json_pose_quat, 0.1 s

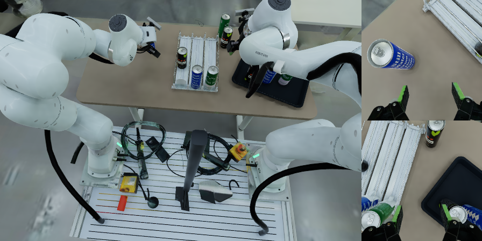R 414 -200 196, 33 10 -94, 30 -95 1, 70. L 476 229 99, 47 -17 -86, -55 -82 -14, 84. Camera -305 16 907, 43 3 -90, 8 -100 1
{"right": {"position": [0.414, -0.200, 0.196], "rotation": [0.023, -0.973, -0.152, -0.173], "gripper": 0.070}, "left": {"position": [0.476, 0.229, 0.099], "rotation": [0.007, 0.919, -0.297, 0.260], "gripper": 0.084}}

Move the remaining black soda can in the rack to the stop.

{"right": {"position": [0.419, -0.165, 0.194], "rotation": [0.029, -0.966, -0.190, -0.172]}}
